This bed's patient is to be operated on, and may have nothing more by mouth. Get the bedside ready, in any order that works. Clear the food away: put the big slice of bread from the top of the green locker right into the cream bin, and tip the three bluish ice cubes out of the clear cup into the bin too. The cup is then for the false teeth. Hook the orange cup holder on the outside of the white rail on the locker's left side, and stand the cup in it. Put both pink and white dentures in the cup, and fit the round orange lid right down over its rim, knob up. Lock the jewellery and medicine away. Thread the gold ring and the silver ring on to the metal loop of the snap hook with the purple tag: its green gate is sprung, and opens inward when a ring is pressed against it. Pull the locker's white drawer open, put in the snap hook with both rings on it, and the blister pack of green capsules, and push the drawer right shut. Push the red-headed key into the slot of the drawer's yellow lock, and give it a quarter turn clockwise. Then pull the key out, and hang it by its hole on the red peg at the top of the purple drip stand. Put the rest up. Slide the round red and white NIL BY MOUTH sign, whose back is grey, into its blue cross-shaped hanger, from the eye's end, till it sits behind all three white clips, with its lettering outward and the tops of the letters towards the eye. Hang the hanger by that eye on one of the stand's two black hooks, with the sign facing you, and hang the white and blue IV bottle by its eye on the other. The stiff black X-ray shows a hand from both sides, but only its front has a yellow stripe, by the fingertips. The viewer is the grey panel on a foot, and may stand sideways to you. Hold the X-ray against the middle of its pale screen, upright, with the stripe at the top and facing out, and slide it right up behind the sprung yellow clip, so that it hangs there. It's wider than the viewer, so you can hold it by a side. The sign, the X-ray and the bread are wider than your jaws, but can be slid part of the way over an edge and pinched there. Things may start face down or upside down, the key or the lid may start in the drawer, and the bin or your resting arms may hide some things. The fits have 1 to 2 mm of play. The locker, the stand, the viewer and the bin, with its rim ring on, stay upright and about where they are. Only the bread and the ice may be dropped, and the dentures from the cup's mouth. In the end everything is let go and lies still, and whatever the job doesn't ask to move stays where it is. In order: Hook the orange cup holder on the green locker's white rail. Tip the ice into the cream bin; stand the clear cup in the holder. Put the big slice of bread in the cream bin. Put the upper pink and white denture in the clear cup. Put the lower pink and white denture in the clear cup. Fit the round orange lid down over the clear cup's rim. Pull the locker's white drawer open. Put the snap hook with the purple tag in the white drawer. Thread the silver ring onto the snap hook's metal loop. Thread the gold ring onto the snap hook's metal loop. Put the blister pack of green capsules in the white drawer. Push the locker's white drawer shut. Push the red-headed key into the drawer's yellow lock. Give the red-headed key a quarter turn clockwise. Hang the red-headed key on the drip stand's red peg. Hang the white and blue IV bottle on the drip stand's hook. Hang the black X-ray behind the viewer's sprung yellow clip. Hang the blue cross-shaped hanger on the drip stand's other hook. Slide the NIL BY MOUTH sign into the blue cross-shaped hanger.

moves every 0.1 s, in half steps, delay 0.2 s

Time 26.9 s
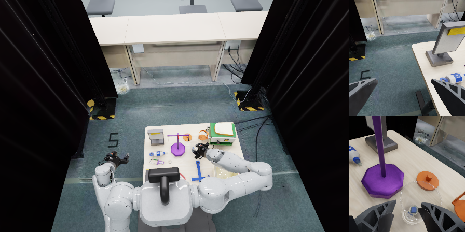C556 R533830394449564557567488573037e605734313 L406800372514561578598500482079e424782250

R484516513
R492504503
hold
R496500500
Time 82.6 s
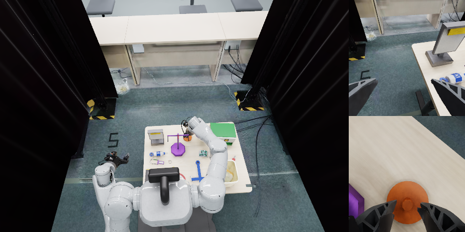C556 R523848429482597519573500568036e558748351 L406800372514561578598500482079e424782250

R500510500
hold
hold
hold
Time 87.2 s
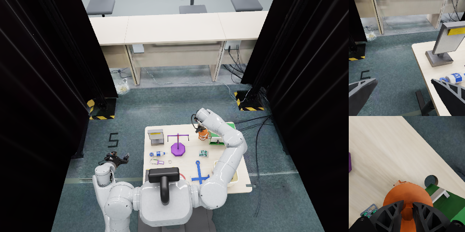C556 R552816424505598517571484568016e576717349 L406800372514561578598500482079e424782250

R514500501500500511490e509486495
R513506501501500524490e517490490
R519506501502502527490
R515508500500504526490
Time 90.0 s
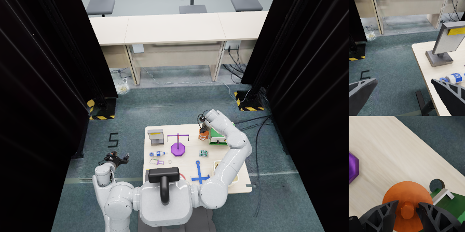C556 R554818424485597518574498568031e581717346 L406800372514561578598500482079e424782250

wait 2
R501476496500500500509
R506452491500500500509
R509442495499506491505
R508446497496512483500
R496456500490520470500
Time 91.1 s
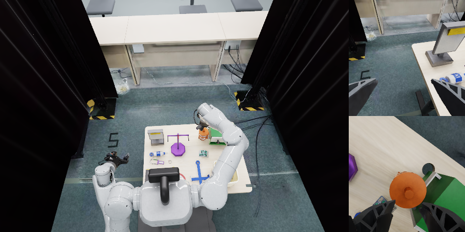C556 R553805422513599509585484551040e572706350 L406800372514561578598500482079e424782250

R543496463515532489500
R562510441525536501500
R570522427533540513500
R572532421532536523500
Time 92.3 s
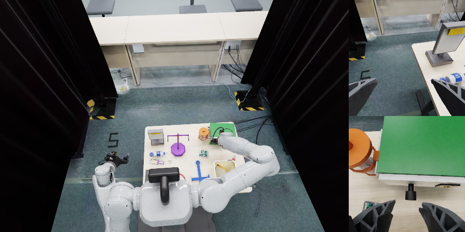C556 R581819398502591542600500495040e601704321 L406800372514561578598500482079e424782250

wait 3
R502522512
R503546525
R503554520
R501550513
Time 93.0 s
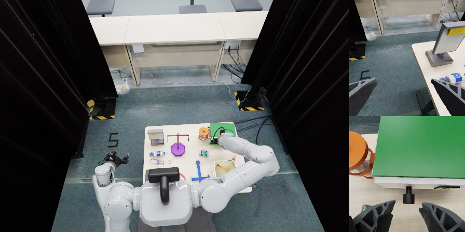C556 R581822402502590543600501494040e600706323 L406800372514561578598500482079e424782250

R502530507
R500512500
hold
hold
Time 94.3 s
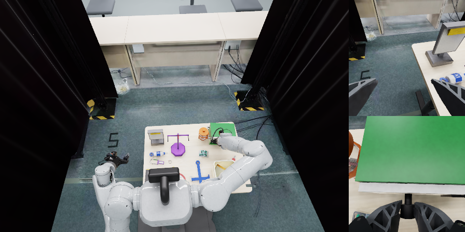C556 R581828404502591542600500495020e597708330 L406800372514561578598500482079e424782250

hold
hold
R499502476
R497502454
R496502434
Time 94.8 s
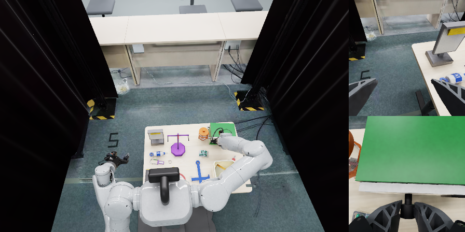C556 R581828403502591542600500496020e598708328 L406800372514561578598500482079e424782250

R496502428
R495500425
R495500425e541530413
R496500440e535538417
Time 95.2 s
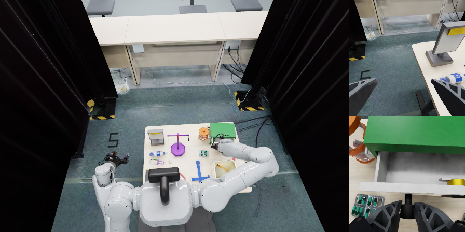C556 R581828389502590543600500496020e603710317 L406800372514561578598500482079e424782250

R496500455
R496500477
R498500493
hold
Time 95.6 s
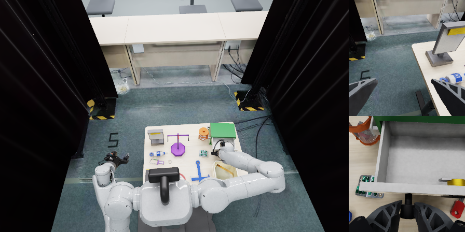C556 R580828380502591542600500496020e609714305 L406800372514561578598500482079e424782250

hold
hold
hold
R498500499500502500521
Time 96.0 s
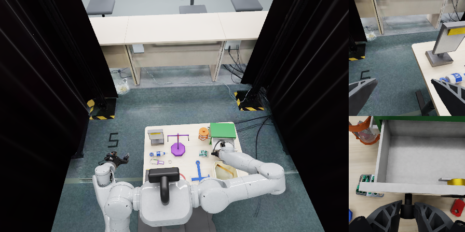C556 R580828380502591542600500495020e609715304 L406800372514561578598500482079e424782250

R498500499500502500521
R498502499500500500516
hold
hold
hold
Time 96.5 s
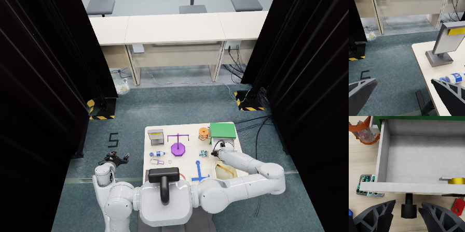C556 R580829379502591542600500495039e609715304 L406800372514561578598500482079e424782250

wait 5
R501488496
R499476491
R490464492503500503500
R489456496503496503500
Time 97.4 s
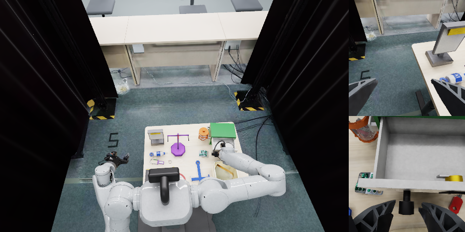C556 R580827377503591541600500495039e609713303 L406800372514561578598500482079e424782250

R480458492498484499500
R459462490497478503500
R429468495496466509500
R409476501496456511500
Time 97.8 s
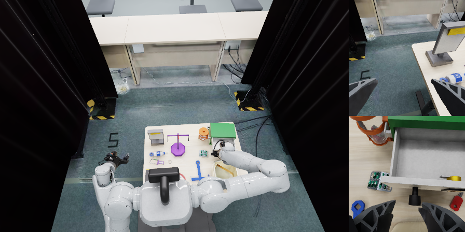C556 R575819376496591541600503503039e607705305 L406800372514561578598500482079e424782250

R395492504499452513500
R389508499501452513500e492522542
R389526493504456512500e481514564
R390536489506456507500
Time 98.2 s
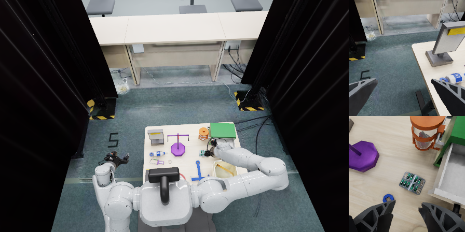C556 R554816377474590536592512537039e605704310 L406800372514561578598500482079e424782250

R384550482508456507500
R378556482512454509500
R378562477510454508500e447548591
R377562479510454508500e442560582
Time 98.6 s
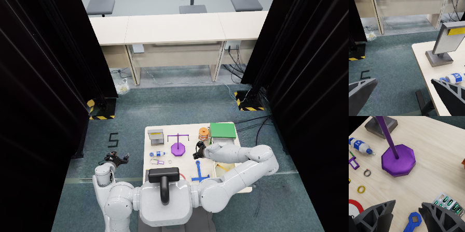C556 R530823377458584533575512565039e597708327 L406800372514561578598500482079e424782250

R376558483513454511500
R376558483513454510500
R377558484512454509500
R377556484513454510500e423576547
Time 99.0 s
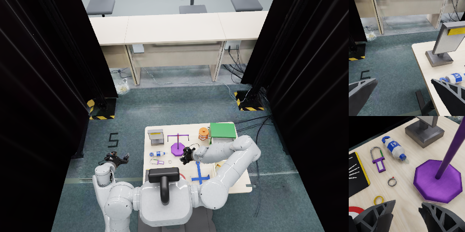C556 R507833375444578526552509585039e586717342 L406800372514561578598500482079e424782250

R397550489512462507500e437572529
R412542489508470507500
R438528495507478505500
R458520496506484502500
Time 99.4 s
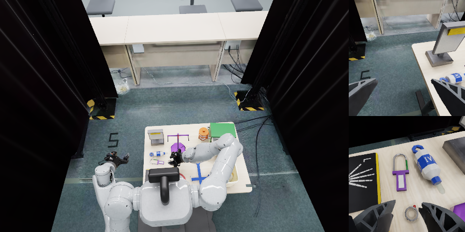C556 R484843373433573514524503597039e571730351 L406800372514561578598500482079e424782250

R481510499504492501500
R496504500
hold
hold
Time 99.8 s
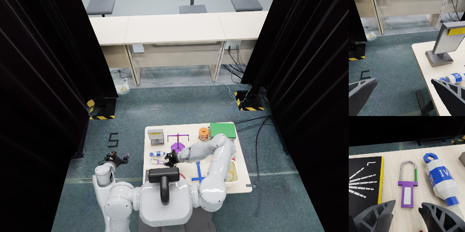C556 R477846372430571510514500599039e564735354 L406800372514561578598500482079e424782250

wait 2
R487516501
R471530502
R464532499
R467530502
R477522504
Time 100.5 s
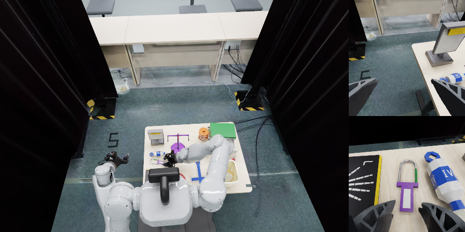C556 R472851373430571510514500599039e560738354 L406800372514561578598500482079e424782250

R485514500
R494506500
hold
hold
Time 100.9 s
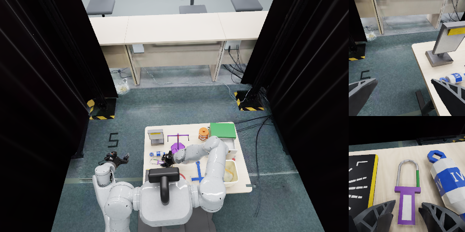C556 R469854373430571510514500599039e557742354 L406800372514561578598500482079e424782250

hold
R497500501500502500460
R498500499500502500460
R500500500500500500476
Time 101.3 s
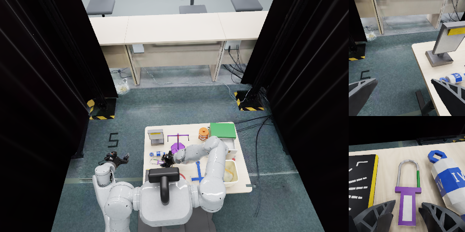C556 R469854373430571510515500599024e556742354 L406800372514561578598500482079e424782250

R501500498500500500479
R501500498500500500479
R500500500500500500479
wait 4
R503476499 L519512501499512502468
R503454499 L537522504499526504468
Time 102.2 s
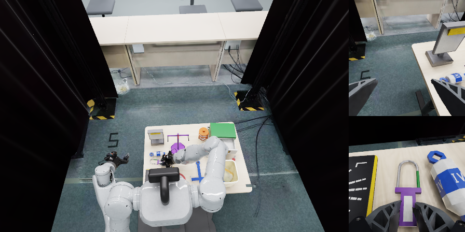C556 R469854373430571511515500599022e557741354 L406800372514561578598500482079e422781250

R515442506509494499490 L567542505494546509481
R528442507518486498490 L588554507494560510500
R556444505531476497490 L597562506491566512500
R573442505541468499490e569446482 L598564509493566512500
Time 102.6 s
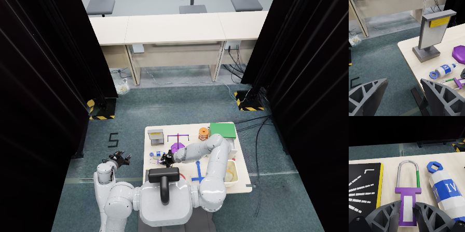C556 R470846372430570510511496599022e561735354 L417805373530563572591503458047e415780251

R585442503546464499490e578446471 L600562509493566512500
R585438503548464499490 L600562507493568512500
R585436502548464499490 L600560509496568511500
R587436504548464499490 L597560510493568512500
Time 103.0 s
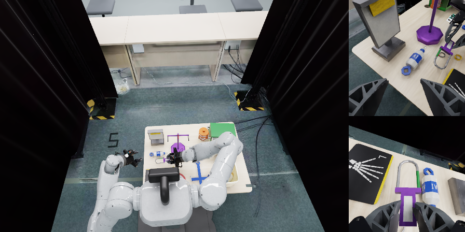C556 R486832372426566513482462591021e575723350 L440820374556570543555507417047e400777268

R587438504548464499490 L597558510493568512500
R587438504548464499490e578464428 L597556515495568513500
R584438505548464499490e580474418 L600556514496568511500
R583436507547466501490 L598556513496568511500e555490642
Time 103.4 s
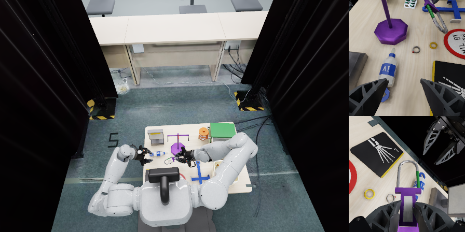C556 R503820371422562513458434562021e588713340 L460832375563577509507506400047e399777293

R570444508540472501490 L584550512496558511500e557478628
R561452509534478501490 L569542510496550511500
R542466508523484501490 L548530508497534507500
R530476510517492500490 L532520506498522506500
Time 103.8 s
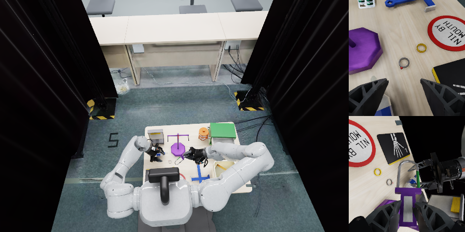C556 R518809370419558511447420528021e599709326 L478843377555581480464502407047e409776316

R515486506508496501490e514506475 L510512502499510504500e512482530
R505494504 L506502502e498486516
R500498504 L493502502
hold
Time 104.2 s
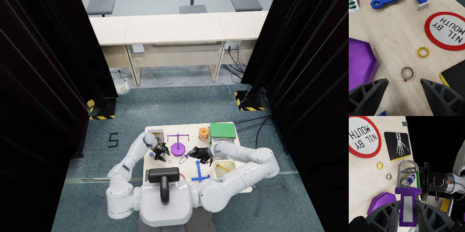C556 R521807371419557511446419521021e602709320 L483845377552581474455501411047e416774324

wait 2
L506518491
L516534482
L524542477
L525540480e513502505
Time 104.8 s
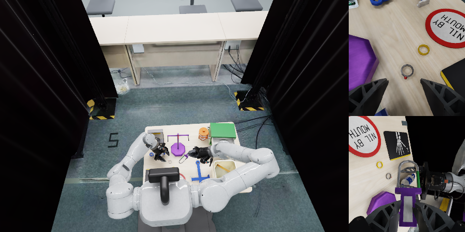C556 R521807371419557512446418521021e602709320 L483848376551582475456501410047e416774324

L519528486e505496509
L508518490
L505508498
L504502500
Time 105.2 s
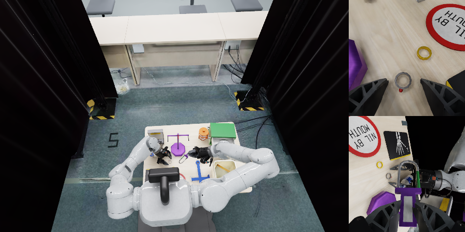C556 R521807371419557512446418521021e602709320 L487854373551582474455500411047e418775324

hold
hold
hold
L502500501500502500460
L500500500500500500460
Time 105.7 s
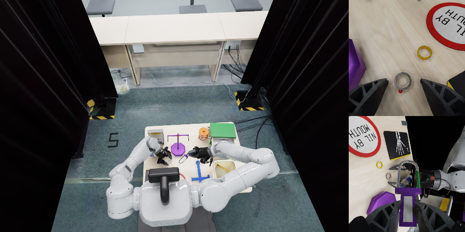C556 R521807371419557512446418521021e603709320 L487855373551582474455500411047e418775324

L500500500500500500468
L500500500500500500475
L498500499500500500475
L498500499500500500475
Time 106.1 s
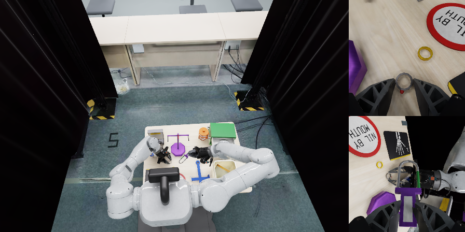C556 R521807371419557512446418521021e603709320 L487854374551582474455500411025e418774324

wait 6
L500476500
L500450500
L506436500516506498490
L509436499530514495490
L513436490544522492490e434484472
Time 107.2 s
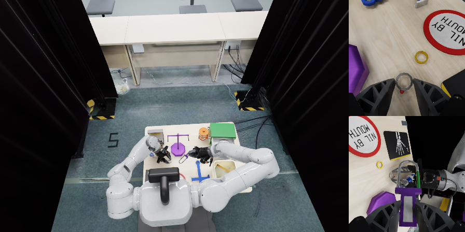C556 R521807371419557512446418521021e603709320 L487847374551583477453504412025e413773322

L515436489555528492490e429480463
L516436481557532492490
L521434478558530491490
L519434480558530491490
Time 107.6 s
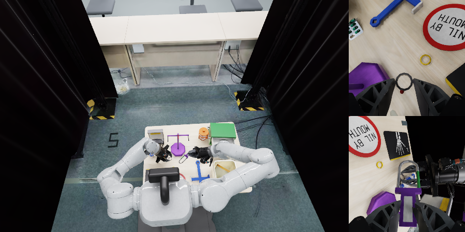C556 R521807371419557512446418521021e603709320 L489833373553585499440537429025e400770316

L520434478556530490490
L518436481558530491490
L517438479558530491490
L517438479555530492490
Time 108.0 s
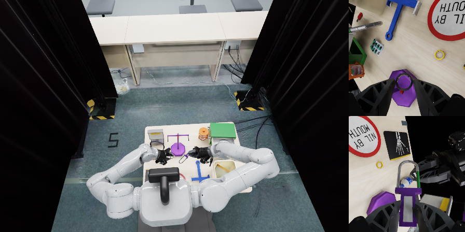C556 R521807371419557512446418521021e603709320 L493820371561576524432565467025e390766307

L515438478555528492490
L516440481556528490490e473482459
L515446478555528492490e476484463
L514456482553528491490
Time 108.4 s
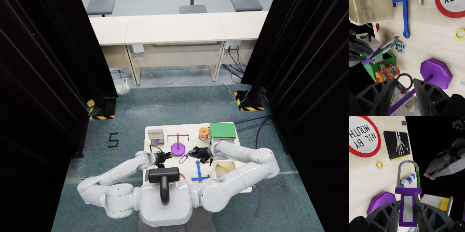C556 R521807371419557512446418521021e603709320 L496806368573557538434574513025e383761300

L513466484555528492490
L510492485555526492490
L513510484553526491490
L513526488541520495490
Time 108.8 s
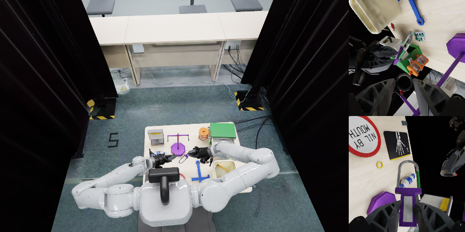C556 R521807371419557512446418521021e603709320 L499798366583537542445565552025e380758295

L517526494532516495490
L526520504517510496490
L532516513
L522504509
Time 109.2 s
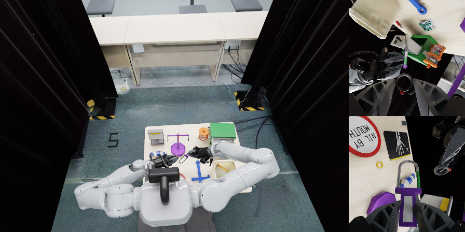C556 R521807371419557512446418521021e603709320 L503802364590521538457548576025e382762295

L507502503
hold
hold
hold
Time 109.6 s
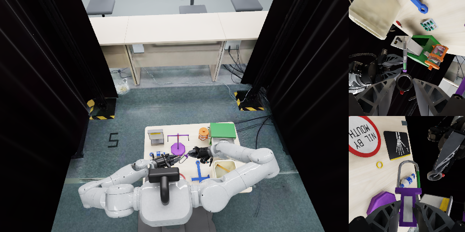C556 R521807371419557512446418521021e603709320 L505802365591520537458548577025e385764297

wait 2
L505510498
L513520494501500503490
L514522493
L512518492
L510518496
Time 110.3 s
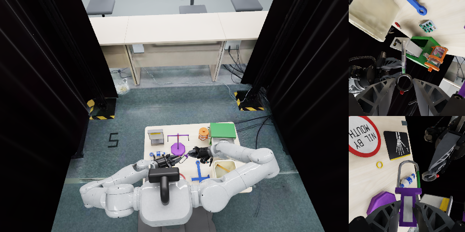C556 R521807371419557512446418521021e603709320 L508805364590521537457547577025e386766298

L511520494
L500516489
L489512485
L482510484
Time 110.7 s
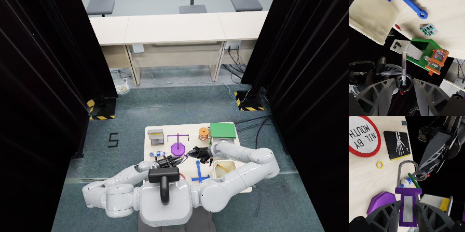C556 R521807371419557512446418521021e603709320 L509808363590521537457547577025e387767297

L481510482
L483510483
L488512482
L494508489
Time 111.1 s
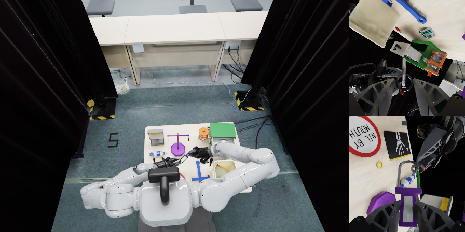C556 R521807371419557512446418521021e603709320 L506810360590521538457547577025e386766295

L496504494
hold
hold
hold
